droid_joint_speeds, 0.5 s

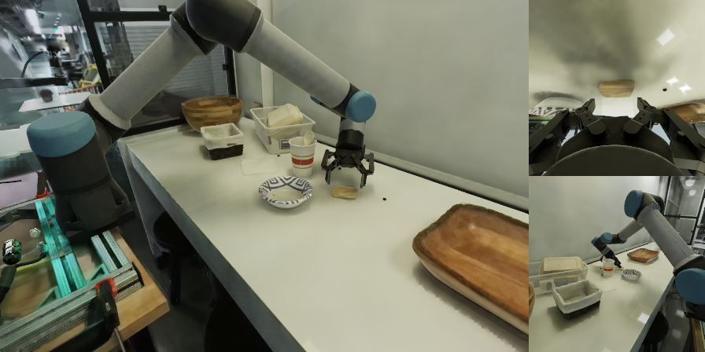R joints -209 -36 70 -93 -128 -45, 562 -331 33, -66 -35 -67, 46 -89 0, 85. Camera -52 -685 418, 59 67 -46, 73 -68 -5

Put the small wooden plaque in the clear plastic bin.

[0.00, 0.02, 0.00, -0.01, 0.00, -0.01, 0.47]
